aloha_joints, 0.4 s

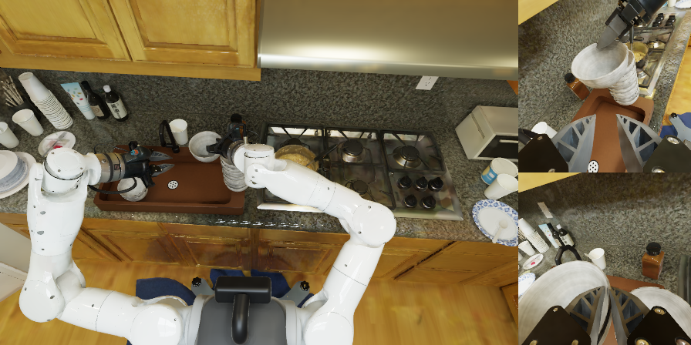R joints 31 -64 1 -94 155 21 -55, 550 103 377, 73 45 -52, 37 -89 -26, 2. L joints -23 -11 -22 -92 -36 46 -83, 451 251 382, 56 -59 -59, -83 -47 -31, 23. Camera -81 -24 1113, 56 -1 -83, 2 -100 2
[-0.405, -0.192, -0.381, -1.606, -0.632, 0.807, -1.442, 0.28, 0.543, -1.114, 0.026, -1.634, 2.709, 0.373, -0.966, 0.02]

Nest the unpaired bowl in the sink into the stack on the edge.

[-0.273, 0.027, -0.294, -1.705, -0.693, 0.700, -1.246, 0.32, 0.489, -0.891, 0.016, -1.670, 2.646, 0.489, -0.824, 0.00]
